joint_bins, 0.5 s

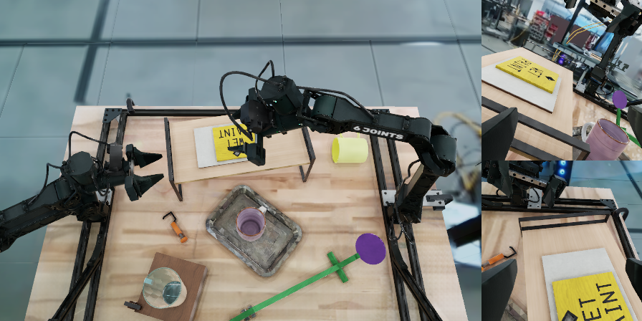R joints -16 100 93 -27 -11 -13, 125 34 302, 7 84 -54, 100 -2 8, 81. L joints 26 1 2 -3 12 -26, 75 236 210, 27 -96 -1, -86 -25 45, 81. Camera -312 4 1072, 43 1 -91, 1 -100 -1

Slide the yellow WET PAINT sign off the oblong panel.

115 197 190 99 101 103 255 128 128 128 128 128 128 255
